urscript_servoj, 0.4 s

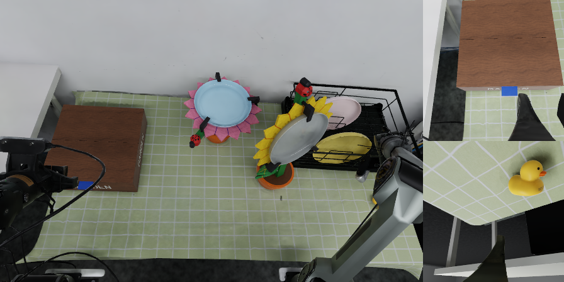R joints -33 127 -82 -45 58 -62, 262 -640 116, -35 -51 -79, 82 -57 0, 73. L joints 0 51 -40 0 46 0, 236 297 300, 58 1 -81, -4 -100 -4, 29. Camera 5 -2 893, 47 -7 -88, -1 -100 8
servoj([-0.5782, 2.2193, -1.4337, -0.7894, 1.0052, -1.0794]) # right
rq_move(67) # right
servoj([0.0031, 0.8966, -0.6966, -0.0056, 0.8097, -0.0014]) # left
rq_move(181) # left

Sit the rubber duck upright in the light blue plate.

servoj([-0.5924, 2.3627, -1.3398, -1.0100, 0.8324, -0.8679]) # right
rq_move(66) # right
rq_move(179) # left
